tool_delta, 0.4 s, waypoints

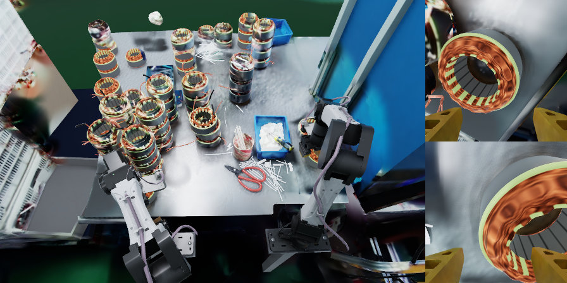R 383 832 512, 9 99 -6, 99 -8 14, 53. L -276 786 330, -10 96 26, 37 27 -89, 57. Camera 898, -2 82 57, 100 3 0

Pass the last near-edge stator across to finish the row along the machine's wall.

R512505482499507503501 L500500500500500500501
